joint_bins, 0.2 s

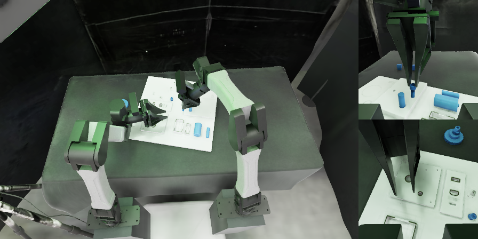R joints 14 119 105 -62 -43 -70, 406 -57 118, 1 71 -71, 100 1 2, 10. L joints -8 112 47 62 71 6, 380 34 103, 18 -98 -2, -98 -18 -5, 27. Camera -117 -12 889, 51 -2 -86, -7 -100 -2

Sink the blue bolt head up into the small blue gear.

129 131 132 122 126 121 11 124 128 130 124 126 131 90
